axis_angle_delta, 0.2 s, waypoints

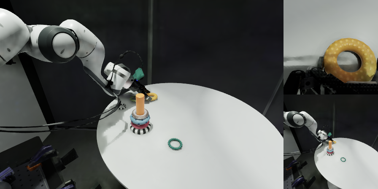R 819 98 15, 59 -49 -64, -63 -77 0, 87. Camera 193 -485 512, 60 64 -49, 72 -69 -2

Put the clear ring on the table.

position: -2.2 -0.1 4.2; rotation: -0.61 -0.28 -0.74 0.1; gripper: 8.8
